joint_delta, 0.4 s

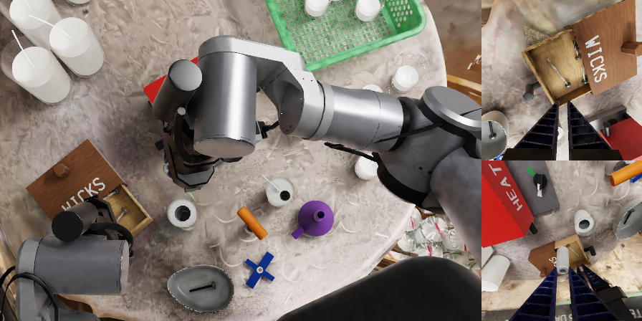R joints -62 -19 39 -91 -56 94 73, 376 61 197, 5 27 -96, -99 16 -1, 18. L joints -14 22 -12 -120 20 103 -22, 345 194 99, 26 0 -97, 96 -8 26, 14. Camera 184 30 1044, 18 -8 -98, -41 -91 0

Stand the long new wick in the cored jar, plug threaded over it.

R500500500500500500500482 L437492557619551545321501
